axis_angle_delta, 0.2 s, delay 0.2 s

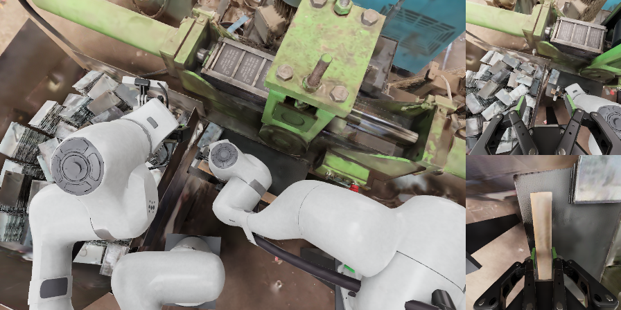R 294 199 34, 1 0 -100, 92 -38 1, 35. L 351 355 387, 49 -2 -87, -3 -100 0, 87. Camera 135 168 996, 25 2 -97, 8 -100 0

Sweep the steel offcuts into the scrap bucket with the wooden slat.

right position: 0.0 0.2 -1.7; rotation: -0.22 0.56 0.79 1.4; gripper: 2.0
left gripper: 8.8
